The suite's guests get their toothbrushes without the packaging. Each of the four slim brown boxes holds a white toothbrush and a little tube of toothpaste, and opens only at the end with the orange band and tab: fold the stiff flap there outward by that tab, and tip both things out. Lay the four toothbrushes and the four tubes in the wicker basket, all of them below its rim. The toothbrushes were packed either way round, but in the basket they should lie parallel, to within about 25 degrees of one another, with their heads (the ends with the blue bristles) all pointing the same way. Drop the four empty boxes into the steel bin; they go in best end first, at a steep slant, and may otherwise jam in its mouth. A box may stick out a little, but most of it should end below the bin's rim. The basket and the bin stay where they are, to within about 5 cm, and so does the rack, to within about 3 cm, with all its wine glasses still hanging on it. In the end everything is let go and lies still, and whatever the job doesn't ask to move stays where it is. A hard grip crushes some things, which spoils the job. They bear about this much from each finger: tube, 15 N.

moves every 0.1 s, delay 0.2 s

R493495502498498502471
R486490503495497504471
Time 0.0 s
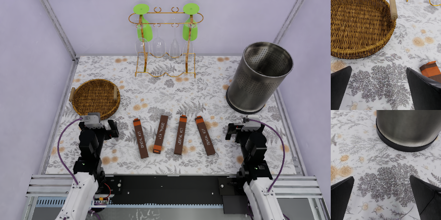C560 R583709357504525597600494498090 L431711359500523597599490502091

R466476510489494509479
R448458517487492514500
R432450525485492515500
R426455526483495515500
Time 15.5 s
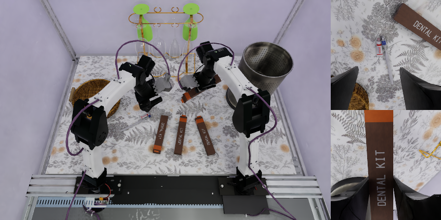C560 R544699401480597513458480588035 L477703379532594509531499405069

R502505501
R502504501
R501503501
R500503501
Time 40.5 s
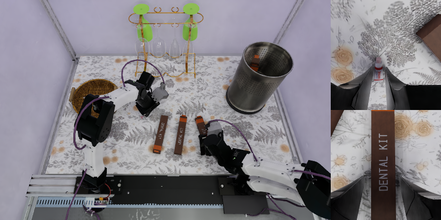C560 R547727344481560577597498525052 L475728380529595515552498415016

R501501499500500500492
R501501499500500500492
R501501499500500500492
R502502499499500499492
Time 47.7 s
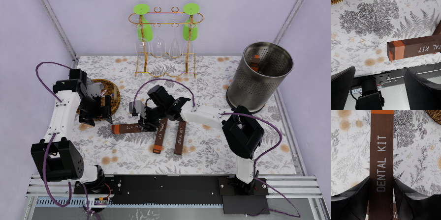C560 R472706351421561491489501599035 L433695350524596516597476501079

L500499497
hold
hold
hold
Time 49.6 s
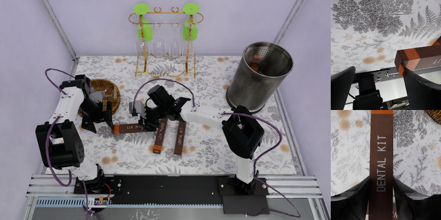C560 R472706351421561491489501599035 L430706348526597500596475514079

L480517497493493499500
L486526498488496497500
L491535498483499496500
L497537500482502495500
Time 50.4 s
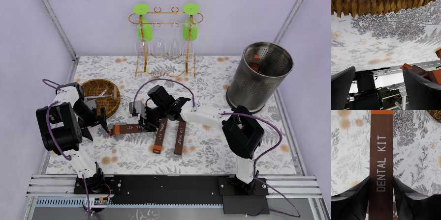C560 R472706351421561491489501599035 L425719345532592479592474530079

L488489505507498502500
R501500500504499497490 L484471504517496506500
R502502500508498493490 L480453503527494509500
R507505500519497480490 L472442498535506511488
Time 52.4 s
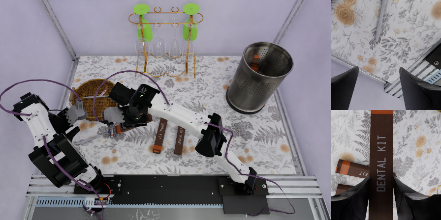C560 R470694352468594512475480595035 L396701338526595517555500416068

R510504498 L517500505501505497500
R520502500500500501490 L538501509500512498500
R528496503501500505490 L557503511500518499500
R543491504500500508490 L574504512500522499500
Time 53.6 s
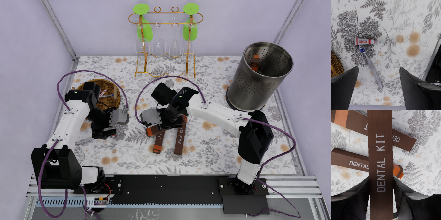C560 R509700354468594509477483596034 L436703345534594500507497400068

R499492498501496510490 L503502505
R495494497500497508490 L503502505
R495494498500498507490 L503502505
R496493498500499507490 L502501504
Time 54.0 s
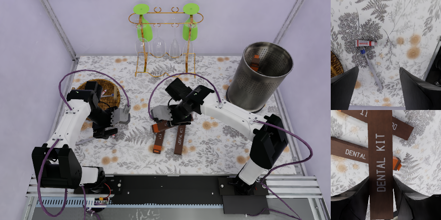C560 R512699355463592510476481595034 L437703345534594500508497400068

R496493498500499506490 L501501503
R497494498500499506490
R498494499501500504490
R499497500
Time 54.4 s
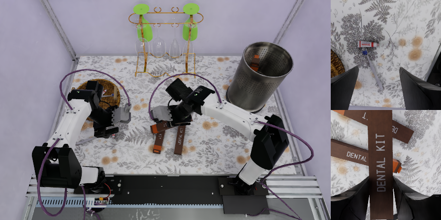C560 R511698354460591509476480595034 L437704346534594502510498400068

hold
R500502501
R501503500
R501503500
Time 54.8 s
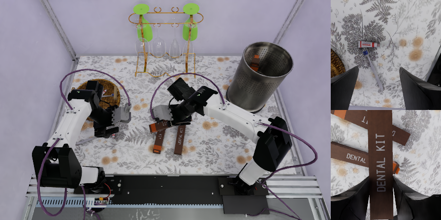C560 R511696355457590510476478595034 L437704347534594502510498401068

R501503500
R501502500
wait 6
R506495503501504502490 L494504501502497501460
R511489506502507504490 L488508502503495503460
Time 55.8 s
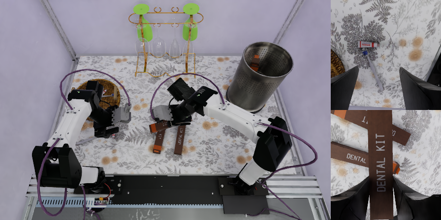C560 R511697354457590510476478595034 L437704347534594502510498401068

R525470514506516511490 L471518504508487506468
R536449522510524517490 L455524510514481510495
R545430528515530523490 L444528514517476512500
R548421532517534527490 L443527519518477514500
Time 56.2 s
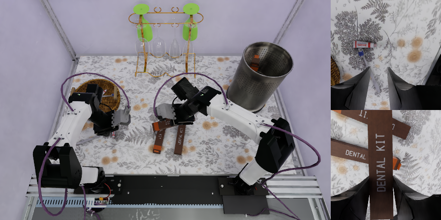C560 R518694357455588516488476596034 L433710344532595504517498402025

R549423532518534527490 L456524522512482512500
R549427532517534527490 L467520522507488509500
R548429532518532527490 L478517520501492506500
R549428533519531527490 L483520515496494504500
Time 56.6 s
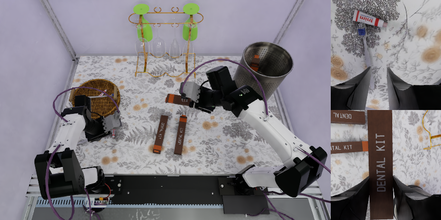C560 R536670367447568550530460587034 L421720345522596516534508406025

R549425534522529527490 L487519509493495503500
R548421534524527527490 L488515508494496502500
R550419535528525527490 L489508509496497502500
R552416536532524527490 L489504511498497502500
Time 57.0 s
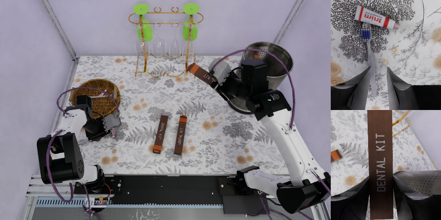C560 R554652376456546577565457563034 L420728346522597507536499407025

R554422536535523525490 L490504508498498503500
R553431534537521524490 L491504506499498503500
R550446532536519521490 L491504505500498503500
R548452530536517520490 L491504505501498503500
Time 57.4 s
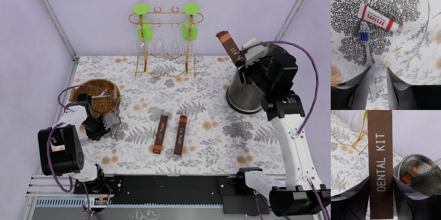C560 R570637386472519594586461534034 L419728348522597505537496407024

R546455527536516518490 L491504505501498503476
R546459526536515516490 L491504505501498503476
R546465524535514515490 L492504503500498502484
R546468521535513514490 L494504497498498502500
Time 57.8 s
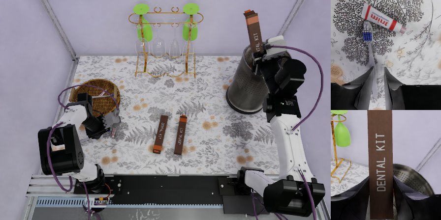C560 R585631395488491599595471509034 L419728349521597507537499407008

R546467518536512513490 L494504497498498502500
R546466515537512512490 L494504497498498501500
R543471511537510510490 L494504496497498501500
R541477507535509509490 L495504496497498501500
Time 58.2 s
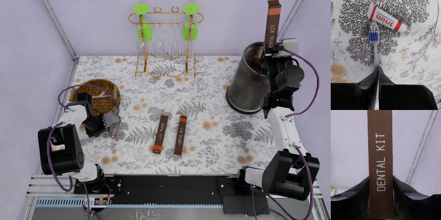C560 R601630405505465593598485489034 L418728350521597508537500407000

R529486500529506507490 L495504496497498501500
R518490494522504505490 L494504497498498502500
R507487489517503503490 L494504497498498502500
R504484488513502501490 L494504497498498502500
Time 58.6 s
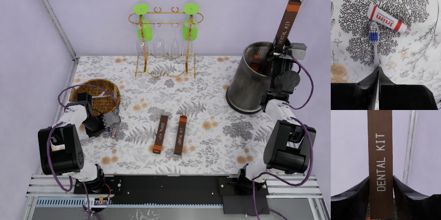C560 R610632411514448584598495481034 L418728350521597508537500407000

R504486492509502501490 L494504496497498501500
R504493496505502502490 L494504496497498501500
R505498498503502502490 L495504496497498501500
R505500499502502502490 L494504497498498502500
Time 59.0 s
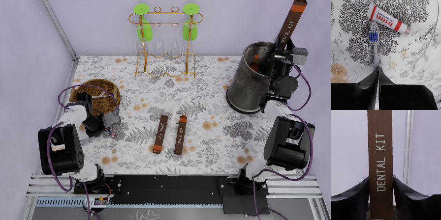C560 R610628408514439578598497480034 L418728350521597508537500407000

R504500500 L494504497498498502500
R503502501 L494504497498498502500
R502502501 L494504496497498501500
L495504496497498501500
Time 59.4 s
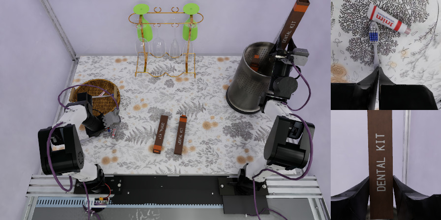C560 R611628408516438577598498478034 L418728350521597508537500407000

L495504496497498501500
L494504497498498502500
L494504497498498502500
L494500497500498502528
L495496496502498502528
L494485496508498504524
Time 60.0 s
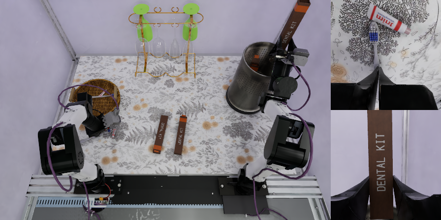C560 R612628408517438576598499478034 L418728350521597508537500407002

L494475499515498505500
L494471501517498505500
L493472504515498505500
L493484502509498504500
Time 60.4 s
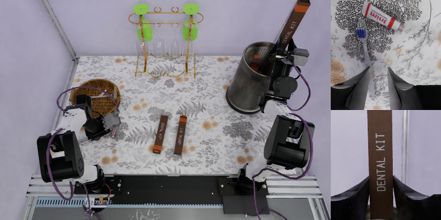C560 R612628408517438576598499478034 L419723348519597517537509408028

L494494499503498502500
L494498498
L493496500501498502500
L493496501501498502500
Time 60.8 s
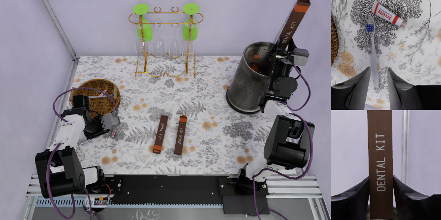C560 R612628408517438576598499478034 L419720349518596523537515408028

L494496501502498502500
L494496501501498502500
L496496501
L497497501
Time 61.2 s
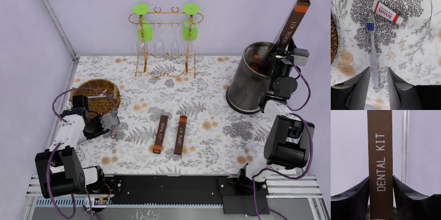C560 R612628408517438576598499478034 L418720349518596523538515409028

L498497501
L499497501
L499498502
L500498502
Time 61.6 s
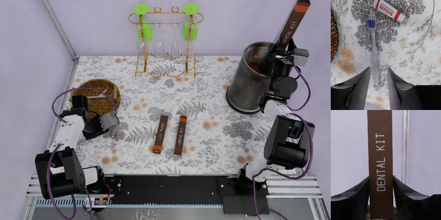C560 R612628408517438576598499478034 L417720348516596524538516409028

L500498502
L500498502
L500499502
L500499502
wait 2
L498502504499499500500
L497505506497499499500
L495514509492498498500
L493524510487497497500
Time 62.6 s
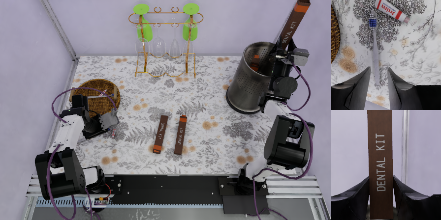C560 R612628408517438576598499478034 L417719349516596524539516409028

L495526508487497497500
L497523505489498497500
L499516502493499498500
L499512502495499499500
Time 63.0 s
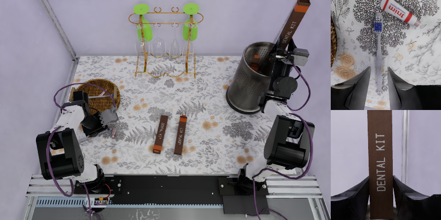C560 R612628408517438576598499478034 L415725352518598513541504409028

L500509500496499499500
L500507500
L500505500
L500504500
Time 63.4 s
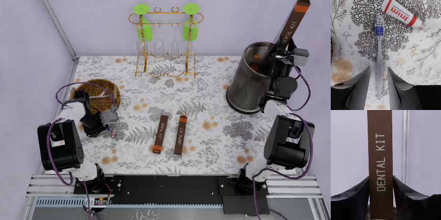C560 R612628408517438576598499478034 L415728352519598508542499409028

L500504499499500500472
L500504499499500500472
L500504499499500500482
L500504499
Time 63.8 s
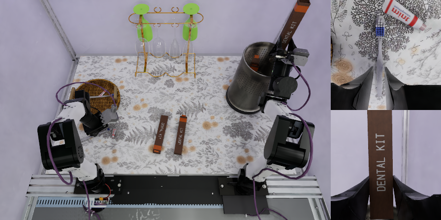C560 R612628408517438576598499478034 L415728352519598508542499409009

L500504499
L500504498
L500504499
L500503499
L500503498
L500503498
L500504498
L500504498
L500503498
L500503498
L500498498
L500493498
L498492501503501501500
L496491504508502502500
L496492503507502502527
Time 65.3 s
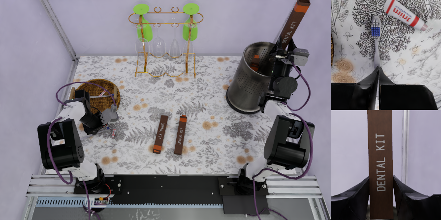C560 R612628408517438577598499478034 L415727353519598508542499409000

L497493501506502501527
L499495499504502501523
L500498497502502501500
L501498497502503500500
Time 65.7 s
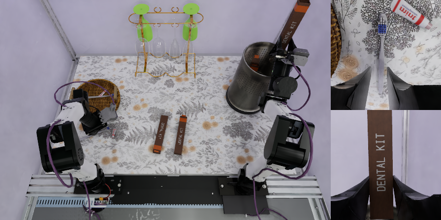C560 R612628408517438577598499478034 L414726354518598512543504410027

L501498496502503500500
L501498496
L501498498
hold
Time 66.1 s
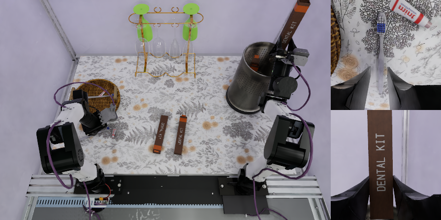C560 R612628408517438577598499478034 L414726354518597513541505409027

L501504500498500499500
L501508499496500499500
L501511500495499498500
L501513500493499498500
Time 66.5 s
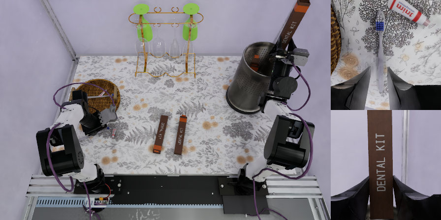C560 R612628408517438577598499478034 L414725354518597514540506409027

L501513501493499498500
L500510503495500498500
L500505505
L500503506
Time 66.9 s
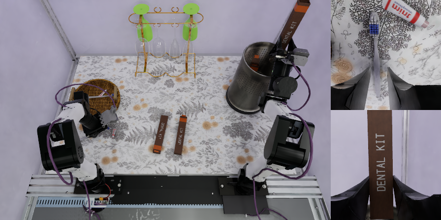C560 R612628408517438577598499478034 L414729352519598508541499409027

L500502506
L500502506
L500502506
L500502505
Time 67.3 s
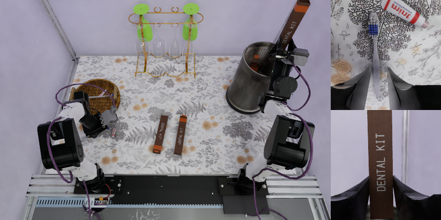C560 R612628408517438577598499478034 L414729352519598507540499409027

L500502504
L500503503
L500502503
L500502503
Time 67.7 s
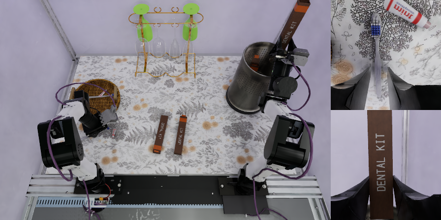C560 R612628408517438577598499478034 L414729353519598507540498409027

L500502503
L500503503
L500502502
L501502502
L501503502500499500473
L501503502500499500473
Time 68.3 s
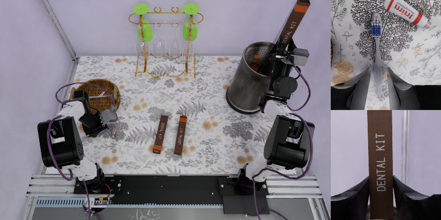C560 R612628408517438577598499478034 L414729353519598506540498409026

L501502501500499500483
L501501500500499500491
L501501500500500500491
L501501500500500500491
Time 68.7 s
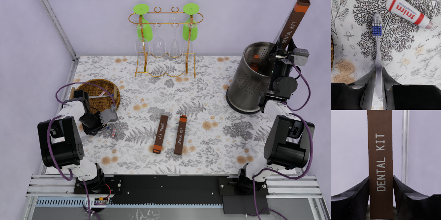C560 R612628408517438577598499478034 L414729353519598507540499409009

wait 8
R500500500500500500528 L501493503
R500500500500500500528 L501484505
R500500500500500500524 L502460512501497500491
L504437516501494500491
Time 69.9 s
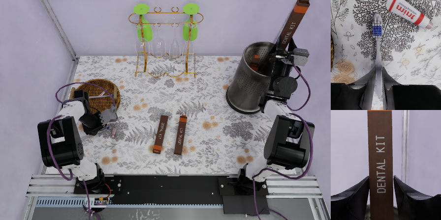C560 R612628408517438577598499478060 L414728354519598508540499409009

L508425526502487500491
L511423530503481500491
R494504494498498502500 L510450545501480499491
R488508488495496504500 L505480558498480498491
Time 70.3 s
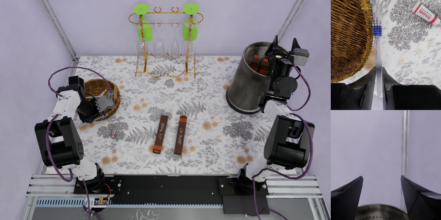C560 R612628408517438577598499478061 L413708367517597519547509412009

R473519473487490508500 L499508565496483498491
R459523458482486512500 L497518567497485499491
R447526453479482515500 L498525554499496501491
R442530457476480517500 L499528546502506502491
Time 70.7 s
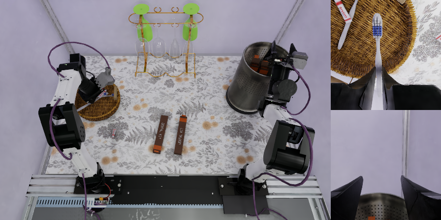C560 R610633403517445582598501480061 L413705386517596521558507419009

R445544468471480518500 L501535528502528502491
R449560477465481519500 L503539518503546501491
R448570481461480520500 L505529512504550500491
R445573480458479522500 L507519508504546499491
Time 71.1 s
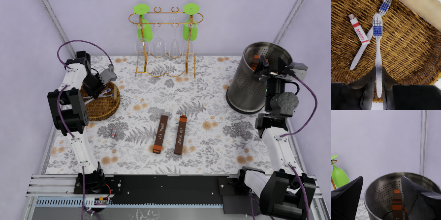C560 R593634387508459591599511496061 L412717398518597517552505414009

R441574478455479522500 L507509503503531499491
R437570475453480521500 L505503500502519499491
R430564473450481519500 L505499498501509498514
R426562470447482517500 L504498496500505498510
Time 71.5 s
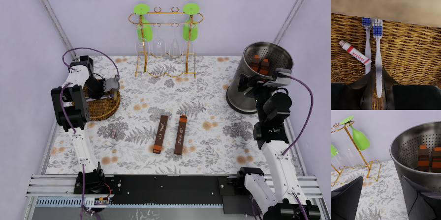C560 R574655380491500600594533509061 L412725402523597511513508401009

R425566469443486511500 L504489494499502498509
R427572468440490506500 L504480491
R429572470443495498500 L511460477499487499500
R432567472448499492500 L517441465500474501500
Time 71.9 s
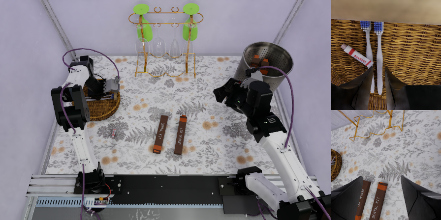C560 R549672372467547582587548508061 L413724402524596511509509401019

R433562480454502487500 L529439443504452500506
R434557486459503484500 L537445426506436500506
R435553495465504484500 L542471418509424495500
R436550499469504484500 L538490426512417491500
